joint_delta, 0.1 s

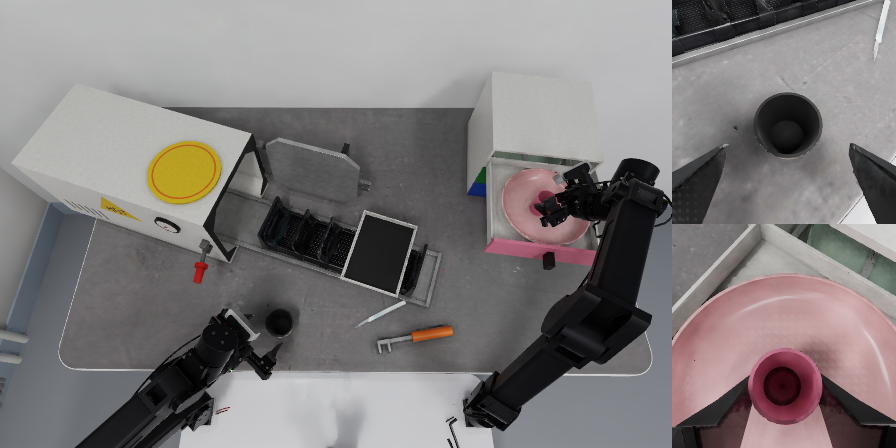R joints -32 110 104 -63 -32 -55, 423 -463 186, 50 27 -82, 47 -88 0, 43. L joints -41 26 19 -37 -1 0, 153 164 90, 52 -48 -71, -67 -74 1, 86. Camera -3 3 982, 42 0 -91, 0 -100 0

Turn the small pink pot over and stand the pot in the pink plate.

R500500500500500500496 L500499500500500500501
